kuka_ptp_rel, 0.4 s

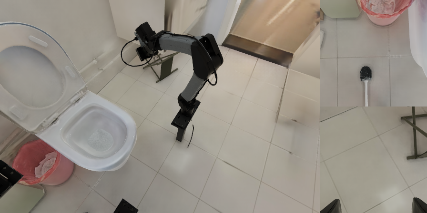R joints -14 78 58 -31 10 8, 349 -428 543, 57 -33 -75, -45 -89 5, 53. L joints 12 77 99 -85 5 12, 273 355 681, 46 1 -89, -1 -100 -2, 98. Camera -123 174 1166, 29 -47 -84, -85 -52 0

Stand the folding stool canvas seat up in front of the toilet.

R: PTP_REL {A1 -0.53, A2 5.58, A3 -8.50, A4 18.01, A5 5.13, A6 4.79}
R: GRIP(51.8)
